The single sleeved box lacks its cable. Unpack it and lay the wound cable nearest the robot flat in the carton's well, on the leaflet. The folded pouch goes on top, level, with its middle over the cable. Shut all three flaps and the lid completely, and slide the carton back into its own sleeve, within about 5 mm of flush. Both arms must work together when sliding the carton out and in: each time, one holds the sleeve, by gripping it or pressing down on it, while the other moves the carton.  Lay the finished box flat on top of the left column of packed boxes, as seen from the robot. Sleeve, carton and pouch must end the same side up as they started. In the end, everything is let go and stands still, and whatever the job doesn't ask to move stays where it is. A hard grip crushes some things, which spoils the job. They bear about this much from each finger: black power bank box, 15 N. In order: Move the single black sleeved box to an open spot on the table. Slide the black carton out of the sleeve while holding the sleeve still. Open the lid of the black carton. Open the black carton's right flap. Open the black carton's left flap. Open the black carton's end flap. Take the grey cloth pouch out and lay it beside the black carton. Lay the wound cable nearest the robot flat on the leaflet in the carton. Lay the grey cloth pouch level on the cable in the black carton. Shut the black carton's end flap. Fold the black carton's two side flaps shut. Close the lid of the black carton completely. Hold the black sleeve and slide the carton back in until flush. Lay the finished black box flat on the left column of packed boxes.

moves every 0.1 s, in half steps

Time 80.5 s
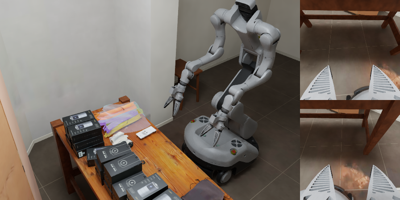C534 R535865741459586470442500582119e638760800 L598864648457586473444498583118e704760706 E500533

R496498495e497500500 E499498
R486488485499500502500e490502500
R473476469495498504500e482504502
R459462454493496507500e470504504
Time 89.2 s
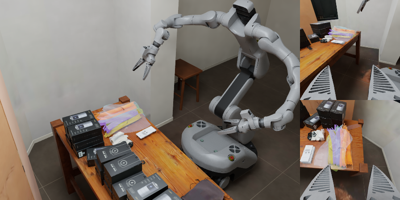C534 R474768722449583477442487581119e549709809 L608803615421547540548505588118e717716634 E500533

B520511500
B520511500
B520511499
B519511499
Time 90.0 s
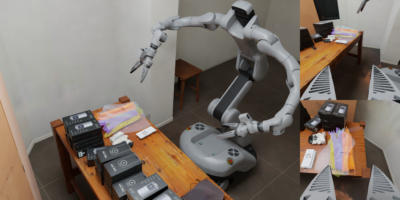C534 R469768712449583477442487581119e545709800 L603803606422547540548505588118e713716625 E500533

B520511499
B520511500
B520511500
B520511499
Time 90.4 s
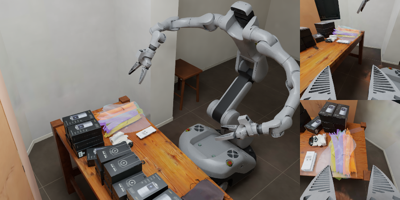C534 R467768708449583477442487581119e542709796 L601803601422547540548505588118e710716620 E500533

B519511499
B519512499
B519512499
B520512499
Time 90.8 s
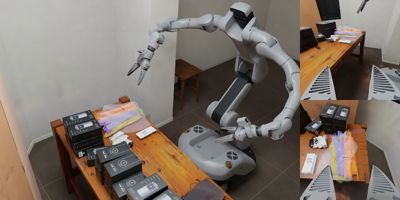C534 R465768704449583477443487581119e540709791 L598803596422547541548505588118e708716616 E500533

B520511500
B520511500
B520511499
B520511499
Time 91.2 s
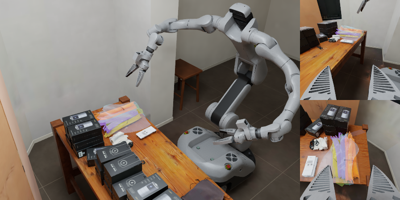C534 R462768699449583477443487581119e538709786 L596803592422547541548505588118e706716611 E500533

B520512499
B520512499
B520512500
B519511500
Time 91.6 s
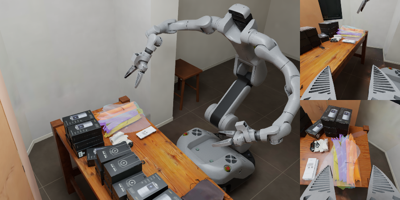C534 R460768695449583477443487581119e536709782 L594803587422547541548505587118e703716606 E500533

B519511500
B519511499
B520511499
B520512500
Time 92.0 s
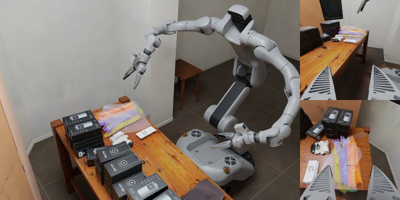C534 R458768690449583477443487581119e534709777 L591803583422547541548505587118e701716602 E500533

B520512499
B520512499
B520511499
B520511499
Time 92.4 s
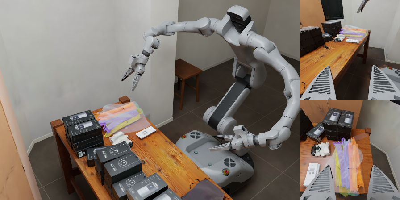C534 R456768686449583477443487581119e531709773 L589803578422547541548505587118e699716597 E500533

B519511500
B519511500
B519511499
B520511499
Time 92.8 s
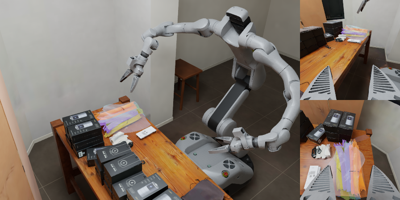C534 R453768681449583477443487581119e529709768 L587803574422547541548505587118e696716592 E500533

B520511499
B520512500
B520512500
B520512500
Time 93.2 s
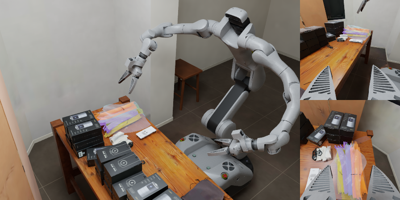C534 R451768677449583477443487581119e527709764 L584803569422547541548505587118e694716588 E500533

B520512499
B520511499
B520511500
B519511500
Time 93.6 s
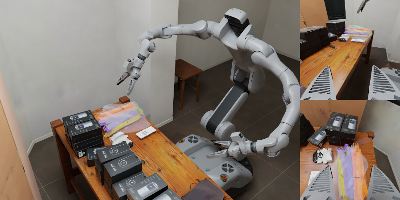C534 R449768672449583477443487581119e525709759 L582803564422547541549505587118e692716583 E500533

B519511499
B519511499
B519512499
B520512499
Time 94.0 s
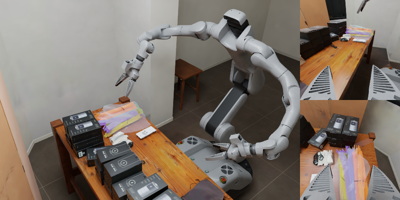C534 R447768668449583477443487581119e523709755 L580803560422547541549505587118e689716578 E500533

B520512500
B520512500
B520511499
B520511499
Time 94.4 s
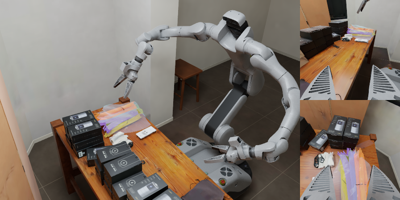C534 R444768663449583478443487581119e520709750 L577803555422547541549505587118e687716574 E500533

B520511500
B520511500
B520511499
B519511499
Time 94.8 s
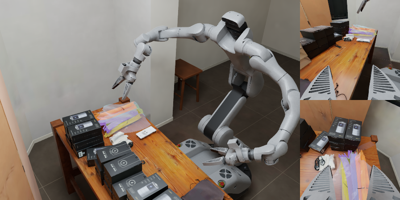C534 R442768659449583478443487581119e518709746 L575803551422547541549505587118e685716569 E500533

B519512500
B519512500
B520512499
B520511499
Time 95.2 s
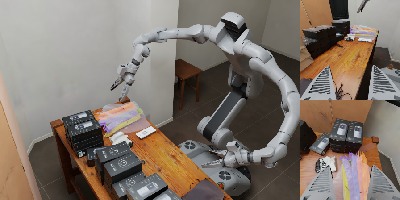C534 R440768654449583478443487581119e516709741 L572803546422547541549505587118e682716564 E500533

B520511499
B520511499
B520511500
B520512500
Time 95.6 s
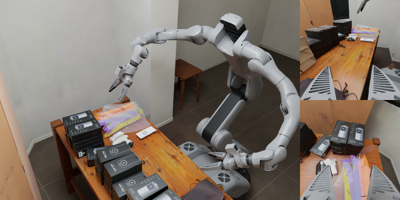C534 R437768650449583478443487581119e514709737 L570803542422547541549505587118e680716560 E500533

B520512499
B519512499
B519511500
B519511500
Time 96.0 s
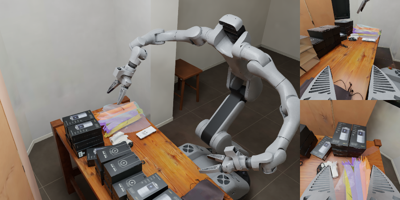C534 R435768645449583478443487581119e511709732 L568803537422547541549505587118e677716555 E500533

B520511499
B520511499
B520511499
B520512500
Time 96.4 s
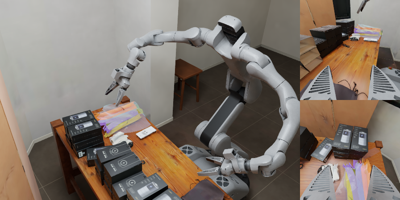C534 R433768641449583478443487581119e509709728 L565803532422547541549505587118e675716550 E500533

B520512500
B519512500
B520511499
B520511499
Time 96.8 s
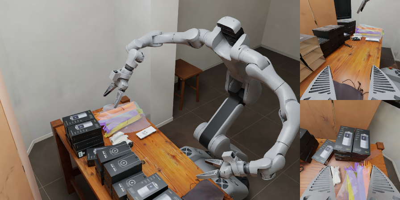C534 R430768636449583478443487581119e507709723 L563803528422547541549505587118e673716546 E500533

B520511499
B520511499
B519511499
B519512500
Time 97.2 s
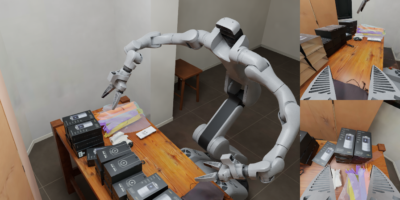C534 R428768632449583478443487581119e505709719 L560803523422547542549505587118e670716541 E500533

B519512500
B520512499
B520511499
B520511499
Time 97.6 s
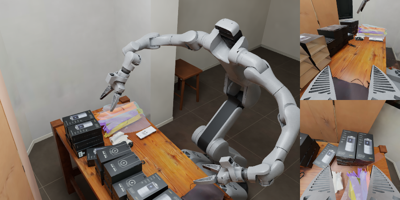C534 R426768628449583478444487582119e503709714 L558803519422547542549505587118e668716536 E500533

B520511500
B520511500
B520512499
B519512499
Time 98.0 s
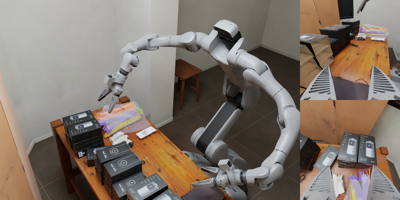C534 R423768623449583478444487582119e500709709 L556803514422547542549505587118e666716532 E500533

B519512500
B519511500
B520511499
B520511499
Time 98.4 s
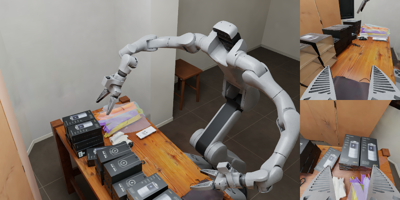C534 R421768619449583478444487582119e498709705 L553803510422547542549505587118e663716527 E500533

B520511499
B520512500
B520512500
B520512499
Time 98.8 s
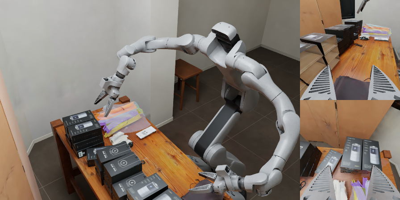C534 R419768614449583478444487582119e496709701 L551803505422547542549505587118e661716523 E500533

B515509499
B511506500
B507504500
hold
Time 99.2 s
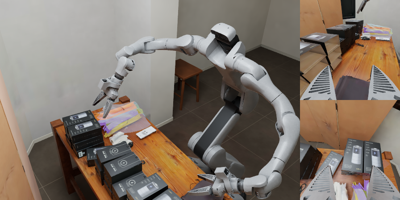C534 R417768611449583478444487582119e494709698 L549803502422547542549505587118e659716520 E500534

hold
hold
hold
E500585
E500585
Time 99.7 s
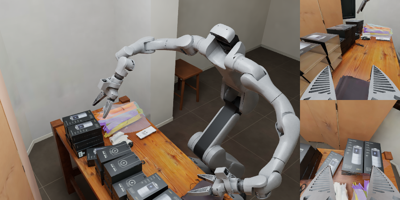C534 R417768611449583478444487582119e494709697 L549803502422547542549505587118e659716519 E500542

E500542
E500506
hold
hold
R503500495e498500496
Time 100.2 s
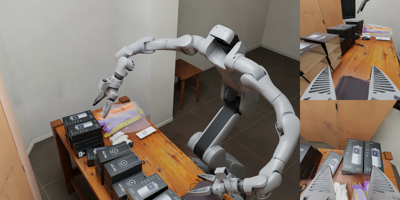C534 R417768611449583478444487582119e494709697 L549803502422547542549505587118e659716519 E500549

R513504477498500496500e494500491
R527512453494498491500e491500484
R533508430488498489500e489500478
R547512413486498485500e487498472
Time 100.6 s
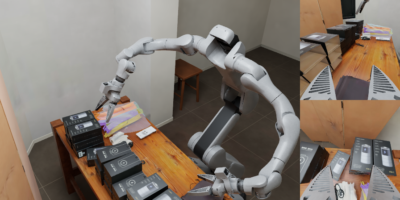C534 R424772601455585474442495581119e493709694 L549803502422547542549505587118e659716519 E500549

R559512400486498485500e485494465
R563508390484498484500e481490460
R570504386485498483500e479484457
R571502389488500482500e477478453
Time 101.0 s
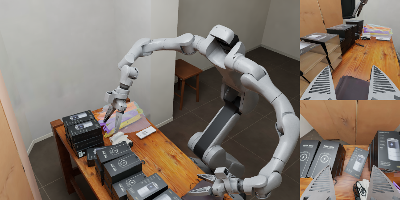C534 R439777581467588466442509581119e489707687 L549803502422547542549505587118e659716519 E500549

R569500395490502483500e478470451
R563500407490504486500e478464454
R556502422493506488500e478458454
R542504439498508492500e479452452
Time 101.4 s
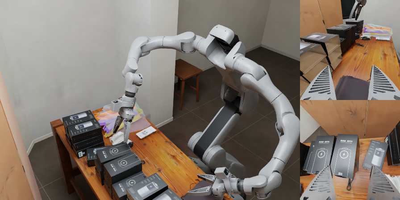C534 R454782566476590464446518582119e485700678 L549803502422547542549505587118e659716519 E500549

R523504455503512495500e481444453
R504502473506516499500e483438457
R482500490505518503500e486436467
R464498507504518508500e489434473
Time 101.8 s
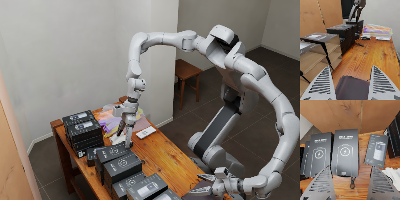C534 R455787565475593472456515589119e483689671 L549803502422547542549505587118e659716519 E500549

R447494522507520512500e494434477
R433486532507522514500e496436478
R424480538507522514500e498438482
R423474542506520516500e500442486
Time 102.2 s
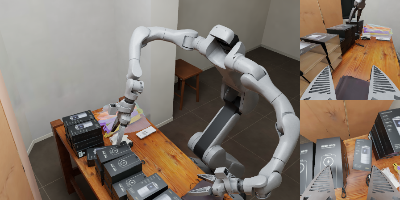C534 R443787574463592483470505595119e482678667 L549803502422547542549505587118e659716519 E500549

R424470540506518516500e502448489
R435472535504514515500e503458492
R450476527502510511500e502470497
R470484516501508506500e501480498
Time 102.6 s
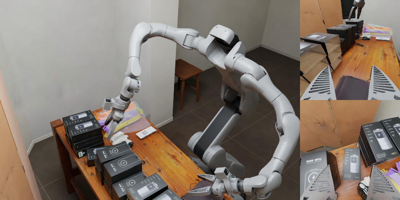C534 R432783582455589490478500598119e482670666 L549803502422547542549505587118e659716519 E500549

R488492504e501492498
R496496499
hold
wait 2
R494506498e499506497
